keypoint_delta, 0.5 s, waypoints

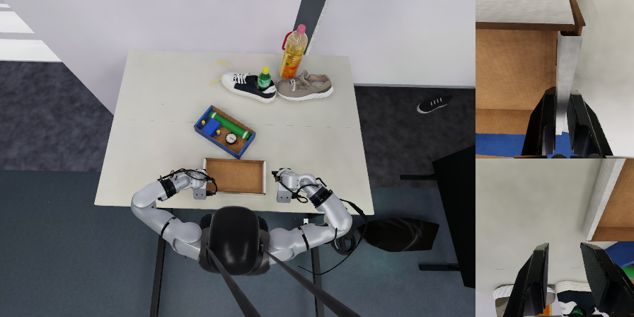R 182 894 241, 1 93 36, -100 0 3, 30. L -127 978 260, 3 94 34, -100 2 5, 9. Camera 1000, 2 95 33, 100 -2 0

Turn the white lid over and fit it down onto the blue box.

R534439483444508500419470496 L500455494507499502490500503
